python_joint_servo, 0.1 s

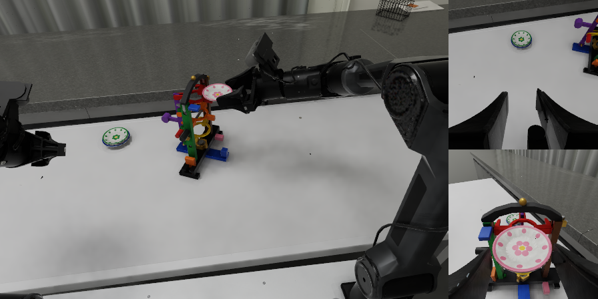R joints 2 100 -61 -91 -60 62, 386 -76 213, 37 87 -34, 92 -39 0, 61. L joints -9 48 -46 0 45 0, 240 263 226, 70 -5 -71, -13 -99 -6, 32. Camera -172 -31 582, 72 -4 -70, -9 -99 -4
right.servo_j([0.041, 1.741, -1.066, -1.587, -1.041, 1.083])
right.gripper.move(0.061)
left.servo_j([-0.153, 0.845, -0.798, 0.001, 0.793, -0.004])
left.gripper.move(0.032)

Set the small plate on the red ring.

right.servo_j([0.044, 1.744, -1.068, -1.587, -1.041, 1.084])
right.gripper.move(0.055)
left.gripper.move(0.033)
